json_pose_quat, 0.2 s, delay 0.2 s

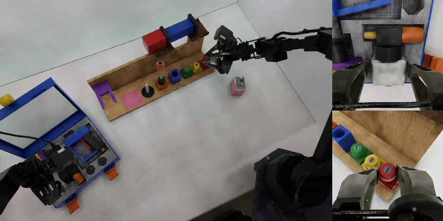R 488 -359 59, 58 46 -67, 60 -80 -2, 27. L 362 307 45, 0 0 -100, -99 -16 0, 67. Camera 153 15 763, 31 -17 -94, -51 -86 -1
{"right": {"position": [0.488, -0.359, 0.059], "rotation": [0.137, -0.868, -0.286, -0.381], "gripper": 0.027}, "left": {"position": [0.362, 0.307, 0.045], "rotation": [0.002, 0.763, -0.647, 0.002], "gripper": 0.067}}

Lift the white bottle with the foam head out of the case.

{"right": {"position": [0.489, -0.359, 0.052], "rotation": [0.138, -0.869, -0.285, -0.381], "gripper": 0.000}, "left": {"position": [0.360, 0.307, 0.044], "rotation": [0.002, 0.763, -0.646, 0.001], "gripper": 0.068}}
